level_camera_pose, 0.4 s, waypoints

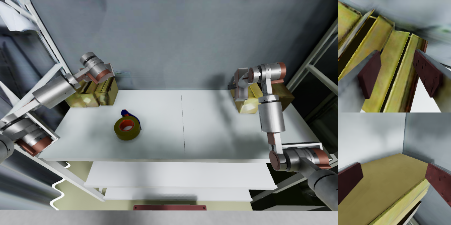R 384 547 665, 21 76 62, 1 -64 77, 84. L -396 510 724, -26 74 62, 93 1 38, 41. Base. Head 0 48. Camera 660, 0 75 67, 100 0 0
R596637416521576562501436577084 L401627431474574562593501538041 B500500500 E500500

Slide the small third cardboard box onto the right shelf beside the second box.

R590618416521575563501436577084 L401634433474574562593501537040
